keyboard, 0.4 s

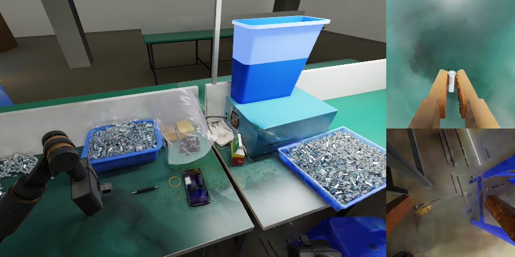R 411 847 300, 0 85 52, 100 0 0, 72. L -317 553 329, 2 100 3, 48 1 -88, 8. Base. Camera 590, -1 60 80, 100 2 0

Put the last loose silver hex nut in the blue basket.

L> a6 r37 w53 i6 q15 l5 x8
